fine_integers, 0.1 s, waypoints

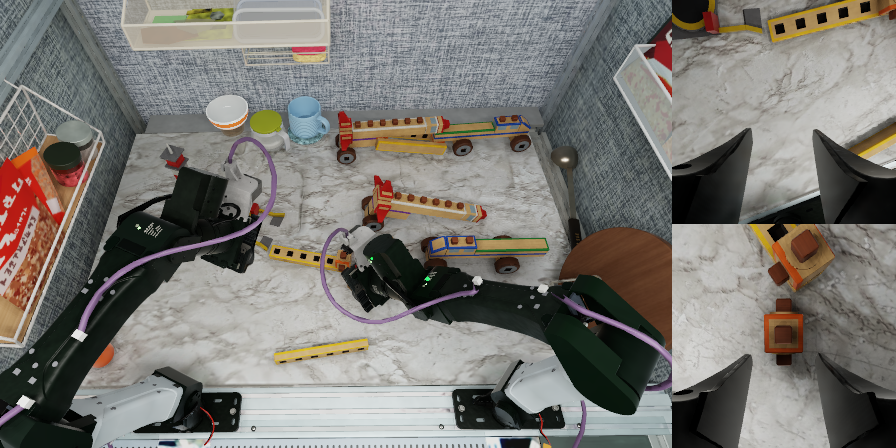R 243 -43 44, 51 48 -71, 68 -73 -1, 53. L 248 195 192, 52 -24 -82, -42 -91 0, 49. Camera -117 3 859, 54 1 -84, -1 -100 -2
24266,-4270,4445,-24847,-9763,-10154,5335,24803,19543,19242,28098,-6253,8895,4864

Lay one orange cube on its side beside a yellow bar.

24468,-3871,2645,-24773,-9762,-10259,5398,24793,19544,19238,28112,-6230,8948,4916
